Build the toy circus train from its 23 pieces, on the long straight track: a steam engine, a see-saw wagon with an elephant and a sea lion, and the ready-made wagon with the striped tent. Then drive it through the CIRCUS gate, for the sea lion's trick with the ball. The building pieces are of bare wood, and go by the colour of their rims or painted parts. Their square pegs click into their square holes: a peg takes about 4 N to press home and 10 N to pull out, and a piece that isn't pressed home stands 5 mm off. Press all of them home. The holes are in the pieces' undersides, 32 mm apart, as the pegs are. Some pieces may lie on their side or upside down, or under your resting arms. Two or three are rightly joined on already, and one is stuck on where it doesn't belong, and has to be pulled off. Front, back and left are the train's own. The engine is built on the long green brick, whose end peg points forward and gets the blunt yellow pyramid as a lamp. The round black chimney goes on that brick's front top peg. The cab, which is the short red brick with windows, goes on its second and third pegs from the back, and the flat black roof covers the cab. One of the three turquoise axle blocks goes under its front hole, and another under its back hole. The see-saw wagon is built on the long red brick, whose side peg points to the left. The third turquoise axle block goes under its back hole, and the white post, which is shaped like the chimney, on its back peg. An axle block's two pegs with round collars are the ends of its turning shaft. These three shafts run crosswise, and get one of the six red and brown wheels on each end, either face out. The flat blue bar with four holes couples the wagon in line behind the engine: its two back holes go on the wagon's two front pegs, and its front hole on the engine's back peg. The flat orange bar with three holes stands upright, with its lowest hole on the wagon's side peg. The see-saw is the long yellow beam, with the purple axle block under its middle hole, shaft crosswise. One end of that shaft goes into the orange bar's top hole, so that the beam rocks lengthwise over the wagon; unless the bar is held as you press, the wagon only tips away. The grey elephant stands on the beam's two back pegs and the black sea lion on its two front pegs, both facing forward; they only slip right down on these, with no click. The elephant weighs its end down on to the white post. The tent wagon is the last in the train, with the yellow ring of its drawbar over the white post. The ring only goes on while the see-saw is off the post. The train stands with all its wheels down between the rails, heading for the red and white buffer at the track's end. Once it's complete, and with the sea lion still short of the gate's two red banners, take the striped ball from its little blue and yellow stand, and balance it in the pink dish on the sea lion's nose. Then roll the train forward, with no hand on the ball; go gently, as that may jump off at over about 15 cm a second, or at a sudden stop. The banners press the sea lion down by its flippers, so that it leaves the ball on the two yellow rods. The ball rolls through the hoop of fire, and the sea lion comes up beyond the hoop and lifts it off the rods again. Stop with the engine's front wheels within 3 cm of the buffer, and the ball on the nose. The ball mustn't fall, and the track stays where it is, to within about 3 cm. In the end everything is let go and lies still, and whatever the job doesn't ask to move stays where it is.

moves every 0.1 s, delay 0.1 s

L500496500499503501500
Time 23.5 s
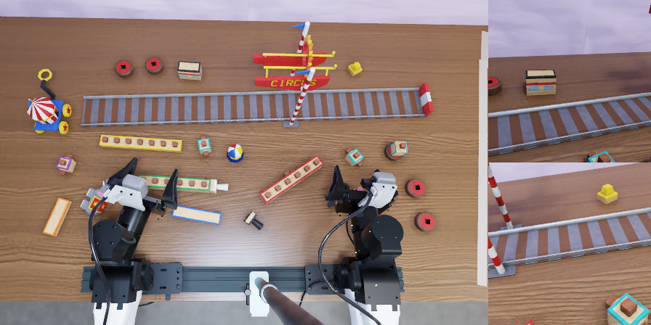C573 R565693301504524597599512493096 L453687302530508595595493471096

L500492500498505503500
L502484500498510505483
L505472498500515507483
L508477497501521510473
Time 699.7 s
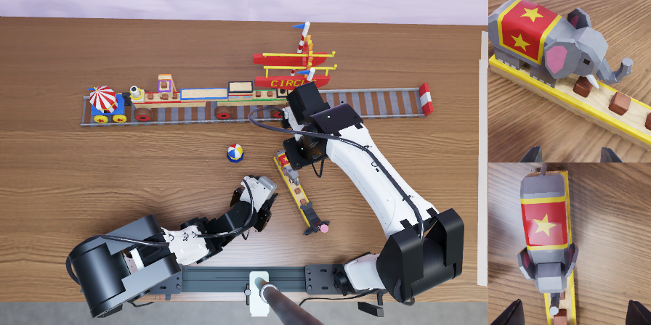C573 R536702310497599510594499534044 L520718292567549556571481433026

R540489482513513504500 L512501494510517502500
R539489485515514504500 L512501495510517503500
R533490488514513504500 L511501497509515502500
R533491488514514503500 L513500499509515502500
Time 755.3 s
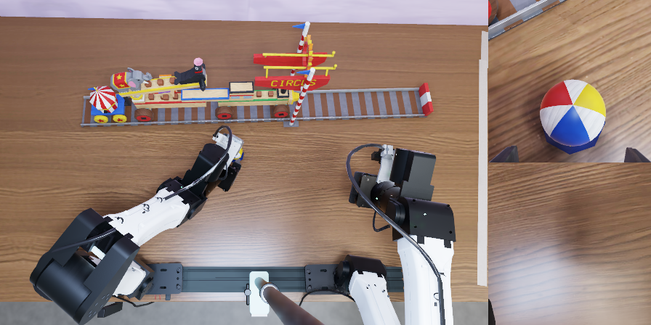C573 R572694292507591541599500483070 L492719317536571560585500448052

L506509510
L507507512
L509502514502499498500
L510497514503499497500
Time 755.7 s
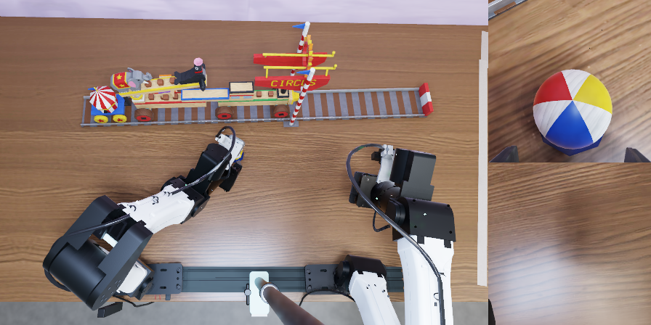C573 R572694292507591541599500483070 L493724317535573558585501448052

L509496514503499497500
L508498513503500497500
L506498511502500498500
L506498510
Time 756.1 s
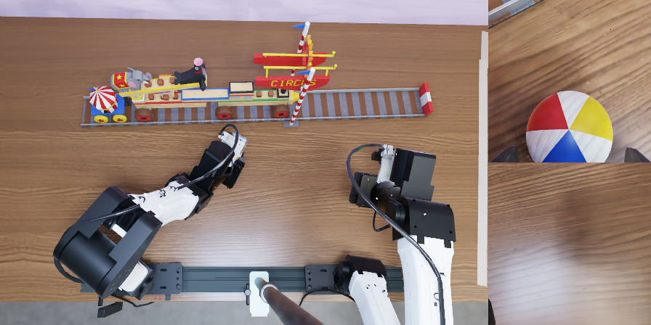C573 R572693292507591541599500483070 L495726320536572559585500448052

L505498511
L505497510
L503496508
L502495507
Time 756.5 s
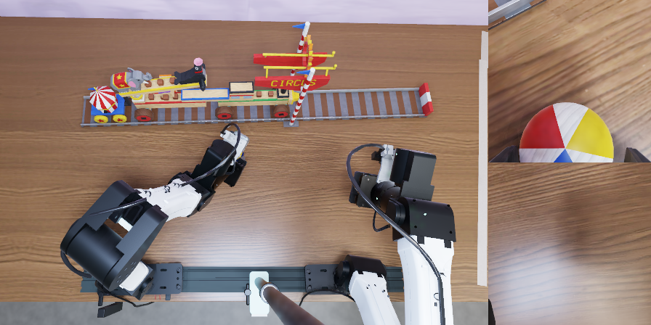C573 R572693292507591542599501483070 L496727321536572559585500448052

L502494506
L502494506
L502494506
L501495505
L500497503
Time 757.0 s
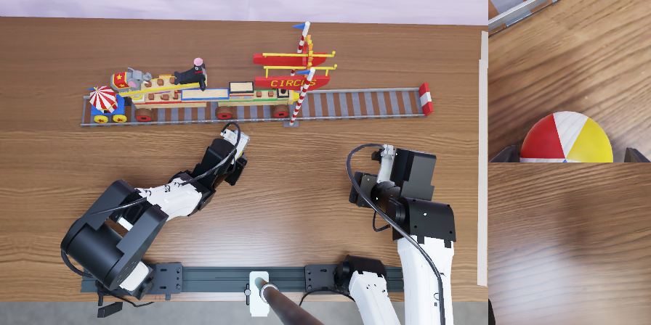C573 R572693292507591542599501483070 L496726322536571560585500448052

hold
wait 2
L500500500500500500495
L500500500500500500495
L500500500500500500494
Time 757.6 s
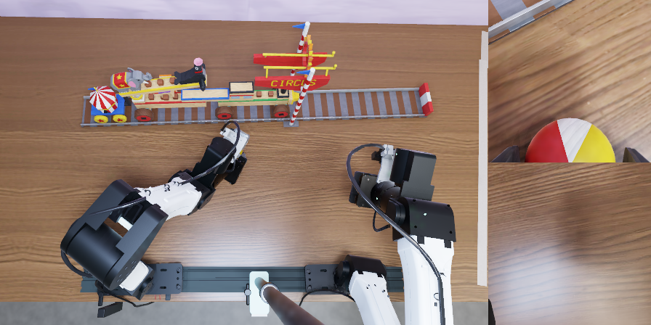C573 R572693292507591542599501483070 L496726323537571560585500448050

L500500500500500500494
L500500500500500500494
L500500500500500500494
L500500500500500500494
